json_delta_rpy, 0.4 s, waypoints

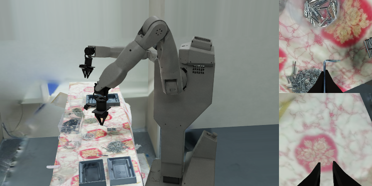R 752 -253 127, 12 19 -97, 98 -15 9, 18. L 366 506 103, 5 -5 -100, -18 -98 4, 2. Base. Head 22 56. Camera -178 2013 866, 20 -92 -34, -98 -21 0

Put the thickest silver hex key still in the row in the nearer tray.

{"right": {"position": {"x": 0.0, "y": 0.0, "z": 0.2}, "rotation": {"roll": 0.0, "pitch": 0.1, "yaw": 0.0}}, "left": {"position": {"x": 40.8, "y": -154.4, "z": 7.2}, "rotation": {"roll": 0.1, "pitch": -3.5, "yaw": -16.6}, "grip": 0.00}, "head": {"pan": 0.0, "tilt": 0.1}}
